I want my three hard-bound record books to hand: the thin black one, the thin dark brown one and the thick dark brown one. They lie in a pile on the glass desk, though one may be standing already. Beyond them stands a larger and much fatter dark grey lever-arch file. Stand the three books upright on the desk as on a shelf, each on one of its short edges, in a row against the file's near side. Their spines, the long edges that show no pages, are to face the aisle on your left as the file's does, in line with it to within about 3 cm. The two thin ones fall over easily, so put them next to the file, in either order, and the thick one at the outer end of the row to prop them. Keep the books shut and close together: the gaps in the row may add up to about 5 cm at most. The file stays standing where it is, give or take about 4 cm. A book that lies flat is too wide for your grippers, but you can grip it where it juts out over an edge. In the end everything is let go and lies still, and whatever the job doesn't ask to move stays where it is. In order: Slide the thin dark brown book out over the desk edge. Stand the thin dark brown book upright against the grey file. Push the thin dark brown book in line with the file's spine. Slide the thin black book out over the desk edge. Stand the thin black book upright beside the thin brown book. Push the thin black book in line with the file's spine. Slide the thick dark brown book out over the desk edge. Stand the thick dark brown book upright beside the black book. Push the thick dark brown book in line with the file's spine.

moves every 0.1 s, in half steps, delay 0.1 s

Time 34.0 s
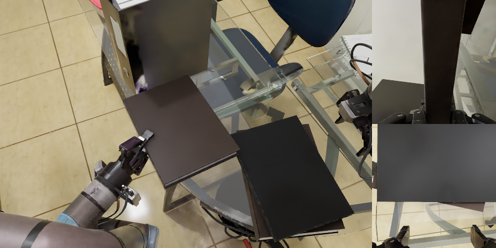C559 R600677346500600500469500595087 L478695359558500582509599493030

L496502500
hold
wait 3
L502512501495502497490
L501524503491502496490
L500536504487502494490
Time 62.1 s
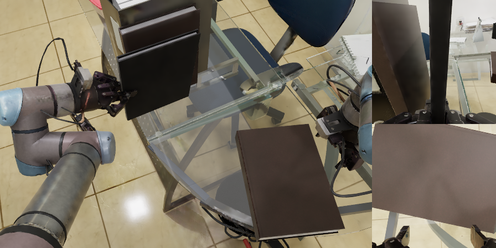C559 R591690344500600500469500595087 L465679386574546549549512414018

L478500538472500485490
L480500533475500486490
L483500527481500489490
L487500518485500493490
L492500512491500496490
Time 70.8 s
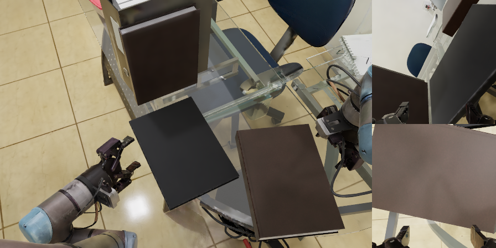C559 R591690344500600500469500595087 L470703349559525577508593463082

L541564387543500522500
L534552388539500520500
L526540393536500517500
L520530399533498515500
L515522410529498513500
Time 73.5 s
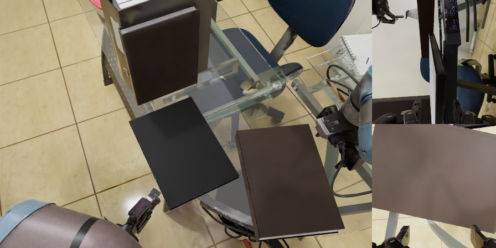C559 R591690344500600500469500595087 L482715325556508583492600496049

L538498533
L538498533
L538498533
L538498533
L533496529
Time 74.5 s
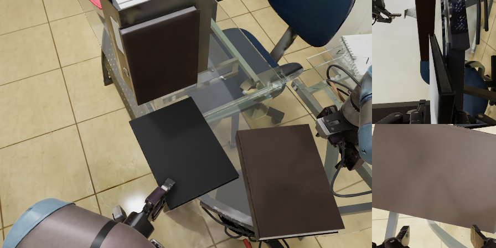C559 R591690344500600500469500595087 L491715333556507583492600496020

L501498503500500500480
L501498503500500500482
L501498503500500500482
L499498502500500500482
L500498500
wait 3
L498498499498500499490
L498496499499500497490
L497490497496498494490
L497488497495498491490
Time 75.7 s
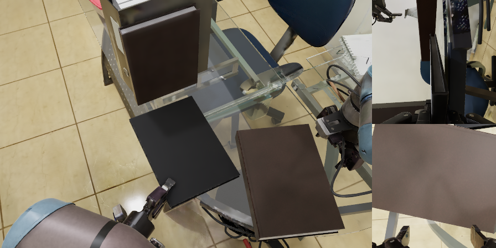C559 R591690344500600500469500595087 L492714333556507583493600496018

L494482495494496489490
L494478495493496486490
L492450498484496477490
L491424505478496468490
L495430506480498473490
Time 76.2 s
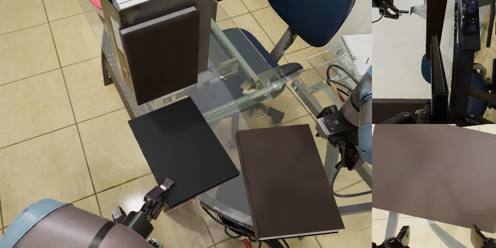C559 R591690344500600500469500595087 L491710332555507583501600490018

L495446506485498480490
L497466503491500487490
L499482502496500494490
L499490502
L499496502
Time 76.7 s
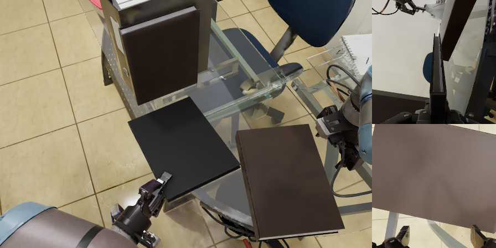C559 R591690344500600500469500595087 L490704333555508583510598484018

hold
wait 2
L496468509485500493490
L492436518470500484490
L484408530455500477490
L481390537446500473490
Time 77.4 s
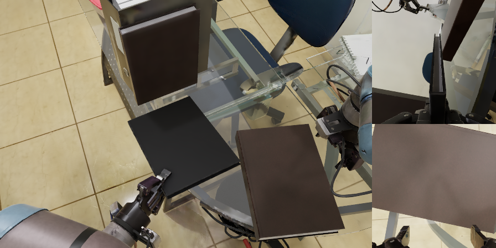C559 R591690344500600500469500595087 L490699335555512582514596477018

L474384547443500471490
L470382555441500470490
L464386563439500470490
L461388570439500470490
L458396577437500469490
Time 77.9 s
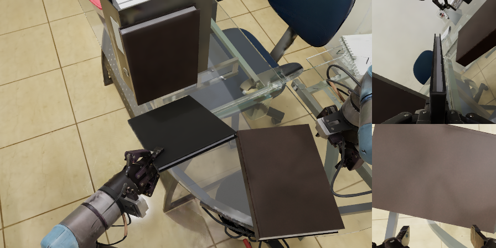C559 R591690344500600500469500595087 L485681343559527576528582450018

L455400583437500469490
L452408590437500469490
L449414595437500469490
L455432583448500474490
L464448569457500478490
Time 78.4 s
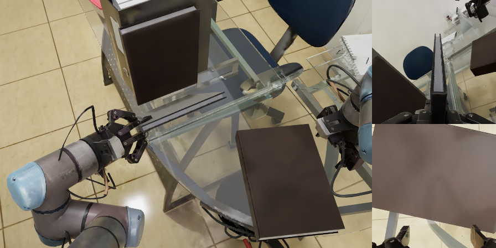C559 R591690344500600500469500595087 L479669356563539567538559429018

L470462555466500484490
L475470548473500487490
L478478543476500489490
L479484541478500490490
L480488539478500490490
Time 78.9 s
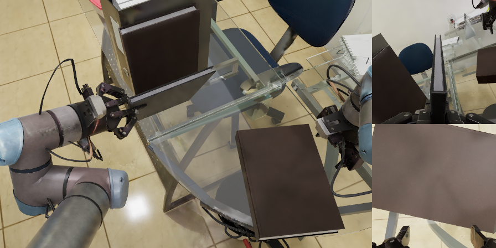C559 R591690344500600500469500595087 L474662365567545559543541419018

L480490539478500490490
L481490542478500490490
L481492542479500488490
L481492542479500488490
L481494542479500488490
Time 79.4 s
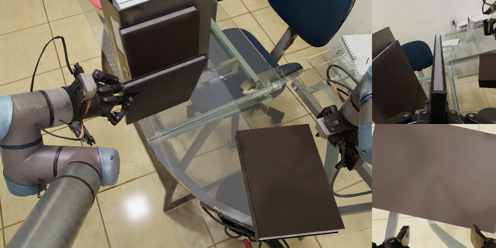C559 R591690344500600500469500595087 L471659371570547554545530416018

L481496542478500490490
L479496541478500490490
L479498541478500490490
L479500541478500490490
L479500541478500490490
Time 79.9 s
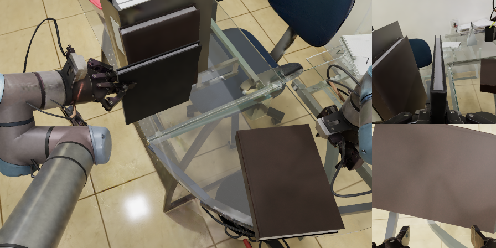C559 R591690344500600500469500595087 L468658377572549549546518413018

L481500540480500491490
L485502533484500492490
L486504531485500493490
L487504527485500493490
L487504527487500494490
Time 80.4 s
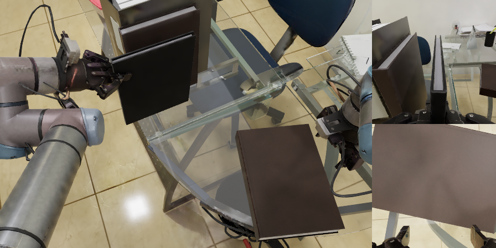C559 R591690344500600500469500595087 L465657383575550544547508412018

L488506525487500494490
L489506524487500494490
L490506522489500495490
L492506518489500495490
L492506516491500496490
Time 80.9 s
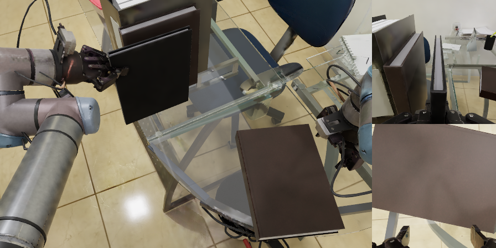C559 R591690344500600500469500595087 L463657386576550542547502412018

L493506515491500496490
L493506515493500497490
L494506513493500497490
L495506511493500497490
L495506511495502497490
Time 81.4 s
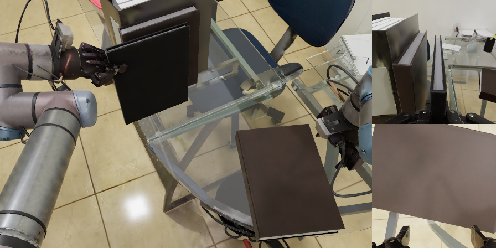C559 R591690344500600500469500595087 L462657388577550540547498412018

L496506509495502497490
L498506510
L498506508495500497490
L498506508
L498506508
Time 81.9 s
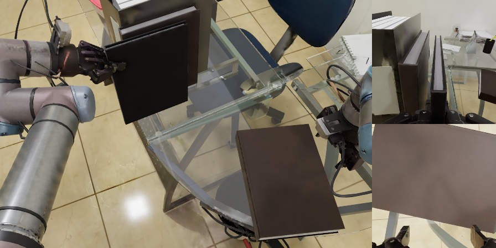C559 R591690344500600500469500595087 L461657390577550539547495412018

L499506506
L499506506496500498490
L497506505
L497508505495500497490
L497508507
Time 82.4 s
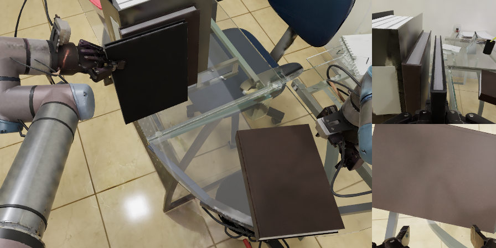C559 R591690344500600500469500595087 L461657391578550538547494412018

L497508507
L499506506
L500506504
L501506503
L502506501
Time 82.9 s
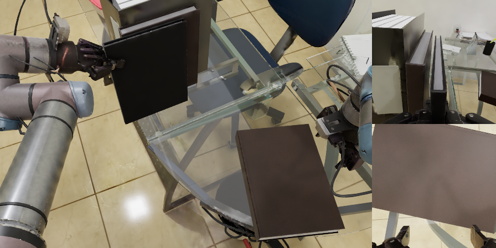C559 R591690344500600500469500595087 L460657392578550537547492412018

L500506500
L500508500
L500506500
L500506500
L502506501
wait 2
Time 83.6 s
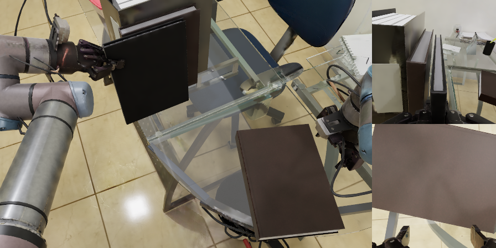C559 R591690344500600500469500595087 L460658392578550537547491412018

hold
hold
hold
hold
L501496498500500500523
L500496500500500500523
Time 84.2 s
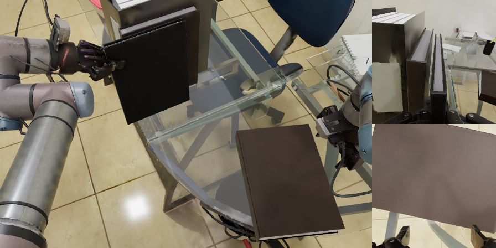C559 R591690344500600500469500595087 L460659392578550537547491412018

L500498500500500500523
L500498500500500500523
L500498500500500500519
hold
hold
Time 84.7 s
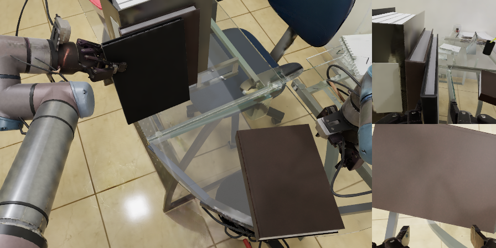C559 R591690344500600500469500595087 L461658392578550537547491412041

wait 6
L493510497
L486520491
L481530489
L478536485
L477540487
L475542486
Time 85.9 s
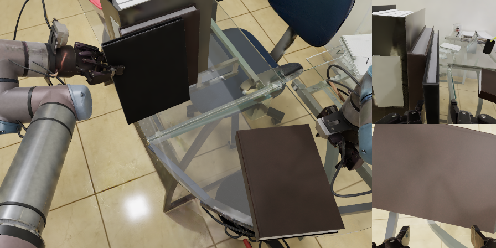C559 R591690344500600500469500595087 L458661391578550537547492412041

L475544486
L477544487
L478546485
L478546485
L478548485
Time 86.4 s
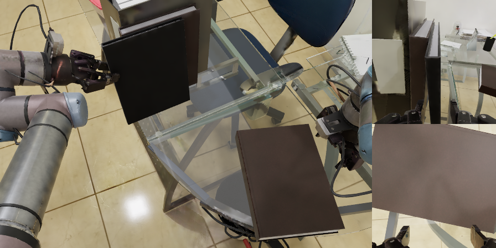C559 R591690344500600500469500595087 L455666389578550537547492412041

L477548487
L475550486
L475550486
L476550485
L478546485
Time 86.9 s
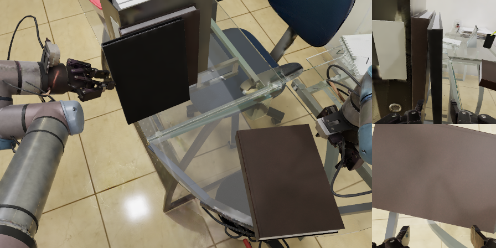C559 R591690344500600500469500595087 L451672387578550537547492412041

L485536491498502499460
L490526493498502499460
L495520496498500499460
L497514497
L499512497498500499472
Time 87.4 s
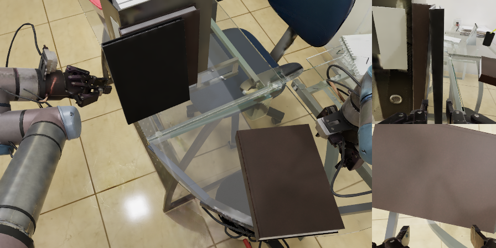C559 R591690344500600500469500595087 L449676386578550537547492412020

L501510498498500499488
L501510498
L500506500
L500504500
hold
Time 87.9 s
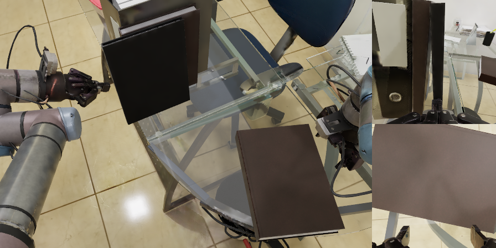C559 R591690344500600500469500595087 L449677385578550537547491412000

hold
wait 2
L510496507
L521496512
L532496517
L542498519
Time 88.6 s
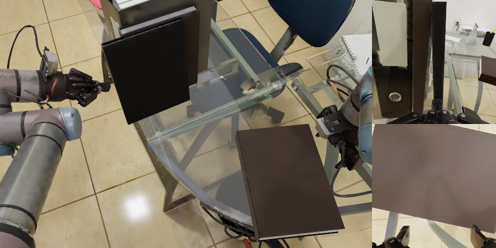C559 R591690344500600500469500595087 L450677386579550536547491412000

L543498522
L545498523
L547500522
L547500522
L547498522
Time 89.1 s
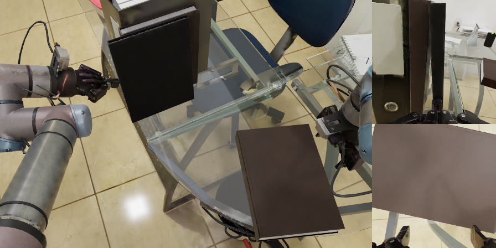C559 R591690344500600500469500595087 L456677389578550536547491412000

L546498524
L548498525
L541498521
L531500514
L520500509
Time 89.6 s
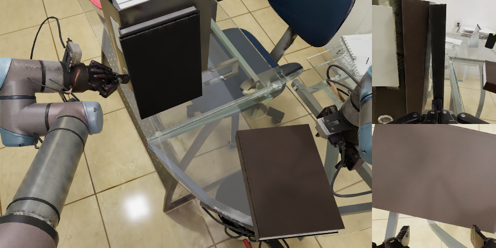C559 R591690344500600500469500595087 L463676393578550536547491412000

L478474481507500503500
L440450454513500506500
L415424421527500513540
L398402397540500519540
L421422413534502516540
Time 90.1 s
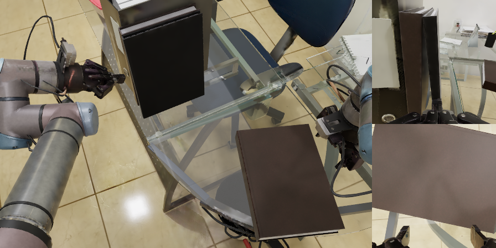C559 R591690344500600500469500595087 L458672389577550539547496412000

L430418399541502521540
L436416386545502523540
L437406369552500526540
L450424393543500522535
L450420384545500523535
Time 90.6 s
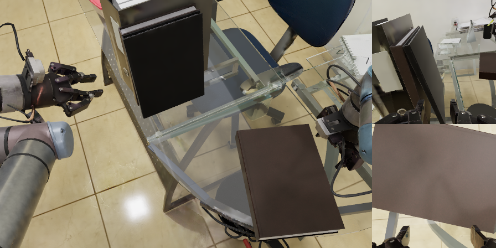C559 R591690344500600500469500595087 L446658371572548551545524414050

L466442416532500517526
L477458441523500513511
L487474465515500507500
L493486481507500503500
L495492491
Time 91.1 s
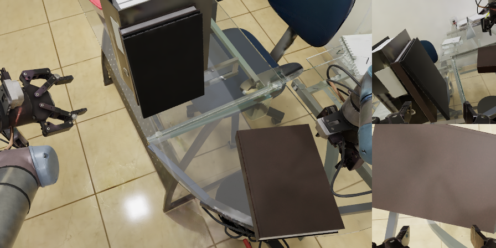C559 R591690344500600500469500595087 L441651361568546557543538418075

L498494495
L499496497
hold
hold
hold
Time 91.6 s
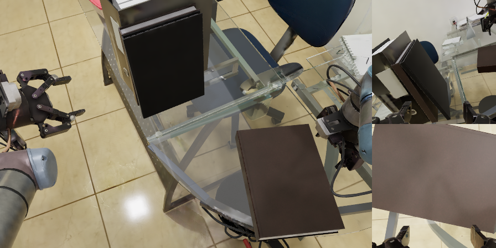C559 R591690344500600500469500595087 L441650360568545557543539418075

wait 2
R518532513500512500500
R554592532500534500500
R573624538500546500500
R564610532498542499500
R546580519498530499500
R526546510500518500500
R514524504500508500500
